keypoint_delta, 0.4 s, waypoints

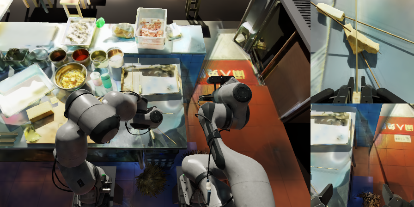R 321 858 536, 0 88 48, 100 -3 4, 89. L -7 1218 524, -10 96 26, 93 0 36, 17. Camera 1255, 2 86 50, 100 -3 0

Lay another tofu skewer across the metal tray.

R500500500495500500504500500 L500500500490500497509500504
